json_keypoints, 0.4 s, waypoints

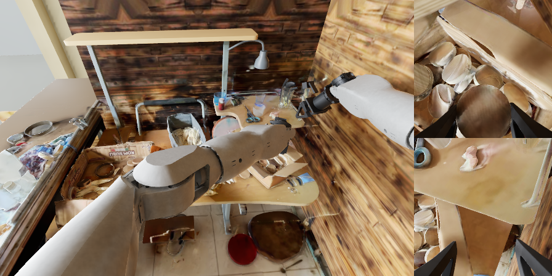R 898 -350 244, 45 29 -84, 42 -90 -9, 58. L 794 -207 148, 55 -16 -82, -35 -94 -5, 49. Base. Camera 154 58 733, 77 1 -64, 0 -100 -1
{"right": {"points": [844.1, -384.9, 345.2, 881.4, -314.6, 247.4, 914.0, -384.7, 240.3]}, "left": {"points": [727.5, -187.5, 246.0, 781.8, -239.5, 146.2, 806.0, -174.7, 149.6]}, "base": [0.0, 0.0, 0.000]}

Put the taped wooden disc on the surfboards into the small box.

{"right": {"points": [843.9, -384.7, 345.2, 881.3, -314.5, 247.4, 913.8, -384.6, 240.3]}, "left": {"points": [737.5, -184.0, 225.1, 792.8, -233.2, 125.6, 814.7, -174.7, 128.6]}}
